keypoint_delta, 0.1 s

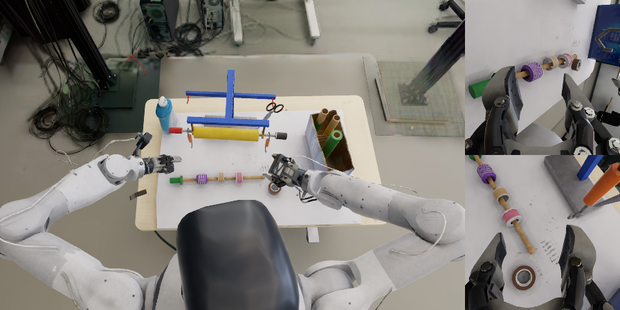R 136 1045 405, -73 47 49, 47 -16 87, 64. L -200 1097 445, 70 60 38, 61 -78 11, 47. Camera 1213, 1 92 40, 100 -1 0

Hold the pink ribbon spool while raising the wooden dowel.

R483497499514529482504518495 L509497490478525519474522483
